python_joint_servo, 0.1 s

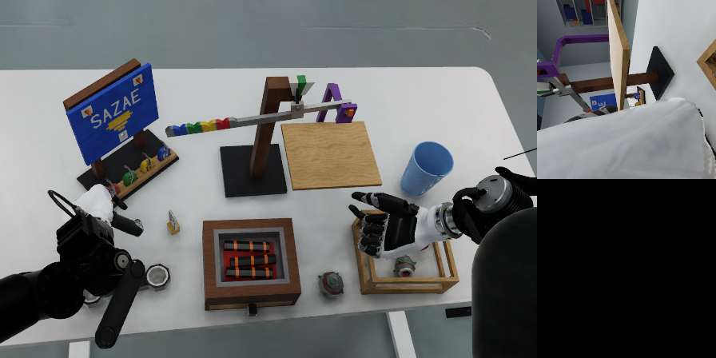R joints 97 -38 -28 99 88 -25 -9, 410 -70 106, 80 55 -23, -22 -9 -97, 22, tips -45 124 183, -47 168 202, -49 123 148, -68 130 137, -88 137 128. L joints -53 56 -4 -103 50 30 43, 416 303 46, 36 -61 -71, 77 62 -14, 33, tips 36 110 189, 39 179 201, 43 125 148, 65 130 140, 85 134 133. Camera 21 201 850, 50 -15 -86, -7 -99 13
right.servo_j([1.686, -0.655, -0.494, 1.731, 1.531, -0.433, -0.151])
right.gripper.move(0.022)
right.move_thumb(-0.045, 0.124, 0.183)
right.move_index(-0.047, 0.168, 0.202)
right.move_middle(-0.049, 0.123, 0.148)
right.move_ring(-0.068, 0.130, 0.137)
right.move_little(-0.088, 0.137, 0.128)
left.servo_j([-0.930, 0.976, -0.079, -1.795, 0.873, 0.518, 0.749])
left.gripper.move(0.033)
left.move_thumb(0.036, 0.110, 0.189)
left.move_index(0.039, 0.179, 0.201)
left.move_middle(0.043, 0.125, 0.148)
left.move_ring(0.065, 0.130, 0.140)
left.move_little(0.085, 0.134, 0.133)

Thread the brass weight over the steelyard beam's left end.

right.gripper.move(0.028)
right.move_index(-0.048, 0.167, 0.202)
left.servo_j([-1.469, 0.715, 0.457, -1.707, 0.642, 0.481, 0.773])
left.gripper.move(0.043)
left.move_thumb(0.036, 0.109, 0.189)
left.move_index(0.039, 0.180, 0.201)
